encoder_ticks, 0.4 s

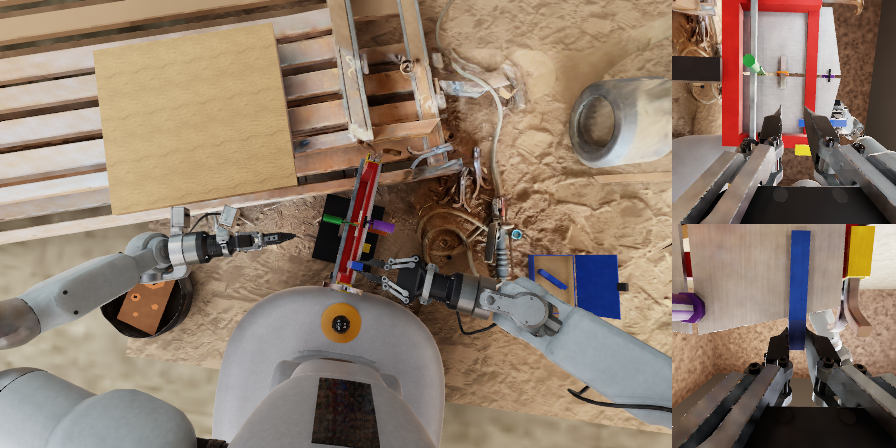R joints 3 14 -81 124 -135 -22 20, 246 -8 465, 10 97 -23, -99 11 0, 14. L joints 30 -17 59 -94 -116 21 58, 289 139 375, 26 -96 -6, 1 -6 100, 20. Camera 258 37 1233, 8 1 -100, 13 -99 0
2082,2203,1127,3455,516,1793,2277,14,2389,1858,2714,983,725,2282,2705,20

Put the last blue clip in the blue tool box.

2124,2149,1152,3512,560,1840,2316,0,2389,1858,2714,983,725,2282,2705,20
